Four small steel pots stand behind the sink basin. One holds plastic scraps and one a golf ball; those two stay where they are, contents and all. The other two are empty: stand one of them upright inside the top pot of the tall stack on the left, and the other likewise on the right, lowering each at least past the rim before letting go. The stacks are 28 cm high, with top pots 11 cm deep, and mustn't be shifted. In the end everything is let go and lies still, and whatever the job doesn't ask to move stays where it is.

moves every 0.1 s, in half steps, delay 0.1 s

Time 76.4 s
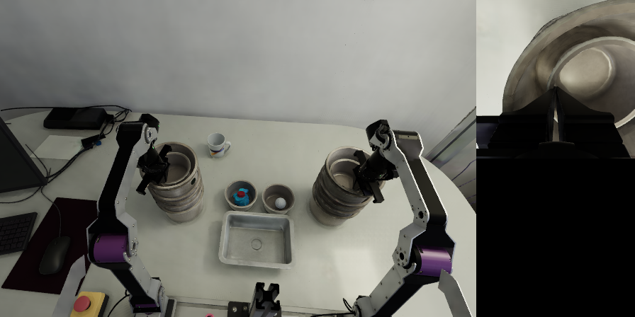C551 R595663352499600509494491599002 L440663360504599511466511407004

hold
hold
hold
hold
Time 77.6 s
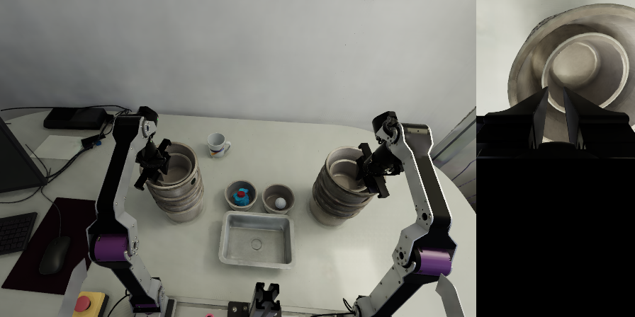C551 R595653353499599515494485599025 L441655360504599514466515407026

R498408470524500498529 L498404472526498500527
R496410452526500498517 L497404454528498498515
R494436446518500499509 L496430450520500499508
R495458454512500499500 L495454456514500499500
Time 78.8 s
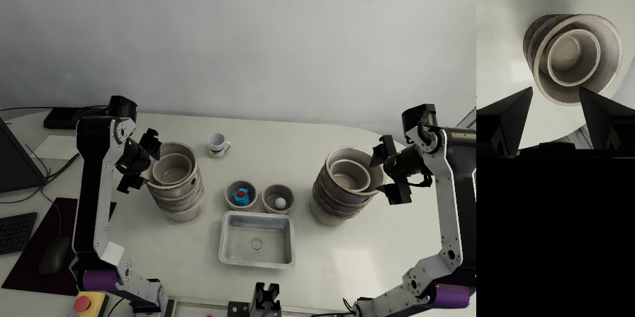C551 R594633344502594534493466594059 L441633351504594535466534412059

hold
hold
hold
hold
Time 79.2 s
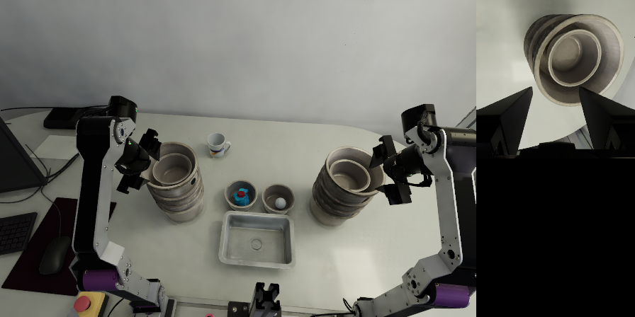C551 R594634343501594534493467594059 L440633351504594534466534412059

hold
hold
hold
hold
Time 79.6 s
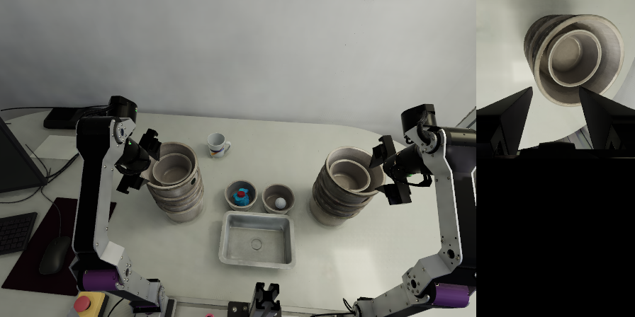C551 R594634343501594534493467594059 L440633351505594534466534412059

hold
hold
hold
hold
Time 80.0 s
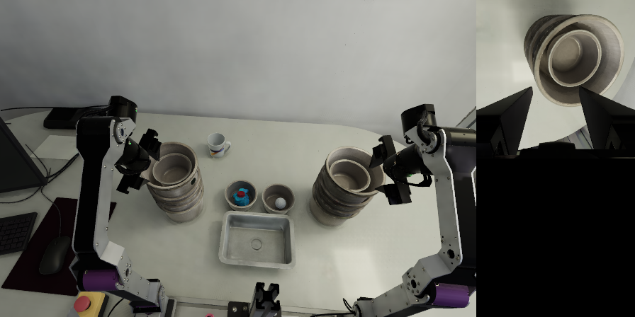C551 R594634343501594533493467594059 L440633351505594534466534412059

done
